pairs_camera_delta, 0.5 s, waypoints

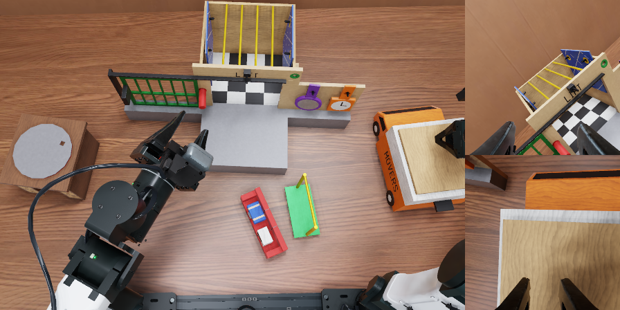R 414 -32 765, -27 -2 96, 96 -9 26, 22. L -67 -43 635, 47 -82 33, 74 57 36, 41. Camera 893, 0 -33 -94

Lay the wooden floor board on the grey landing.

R: position x=+66 y=+10 z=+0 rotation rx=-4.5 ry=+0.5 rz=-2.1 grip=-1 | L: position x=+56 y=+13 z=+19 rotation rx=+4.8 ry=-5.4 rz=+15.0 grip=+1
